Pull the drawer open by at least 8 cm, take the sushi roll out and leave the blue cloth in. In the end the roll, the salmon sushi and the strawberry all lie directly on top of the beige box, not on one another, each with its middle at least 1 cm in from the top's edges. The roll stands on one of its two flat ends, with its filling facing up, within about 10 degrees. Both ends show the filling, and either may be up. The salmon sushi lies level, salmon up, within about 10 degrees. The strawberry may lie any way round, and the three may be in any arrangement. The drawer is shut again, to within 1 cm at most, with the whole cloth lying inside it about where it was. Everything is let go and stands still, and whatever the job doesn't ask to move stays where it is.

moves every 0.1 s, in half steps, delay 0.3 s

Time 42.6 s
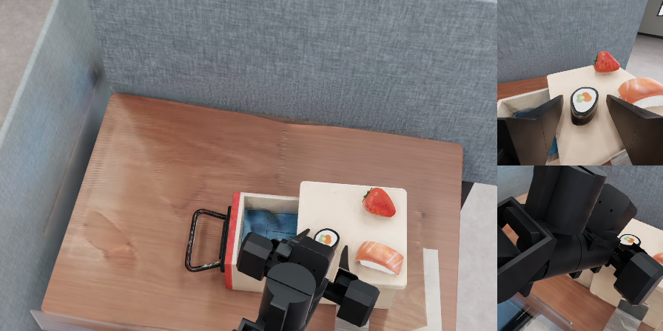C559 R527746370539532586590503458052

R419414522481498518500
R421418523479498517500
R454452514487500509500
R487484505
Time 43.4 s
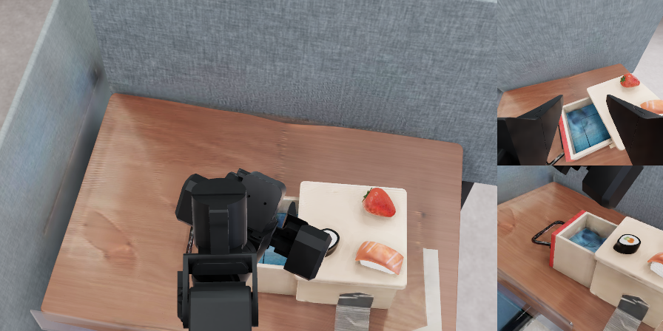C559 R508723373532550580591508459052

R491510509495500506500
R480522519488500512500
R468528527481502518500
R458540533475504519500
R449550538473506520500
R443558537468508521500
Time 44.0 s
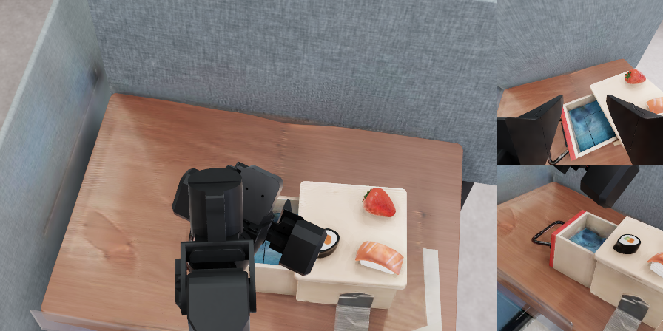C559 R505726376530557577590510458052

R437566535465512519500
R430572531464514516500
R426578525464516512500
R428582517464518507500
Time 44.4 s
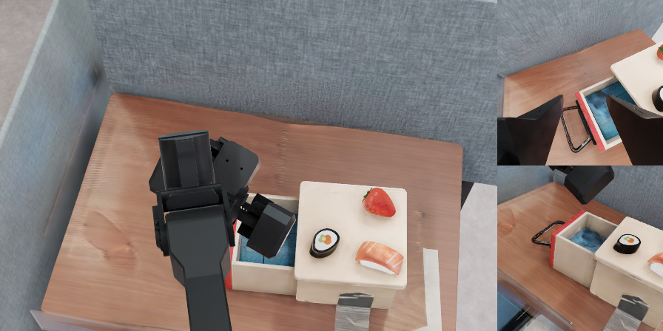C559 R495736383524575562586513451052

R431582510464518501500
R435580503468518498500
R442572497474518494500
R451564492477514492500
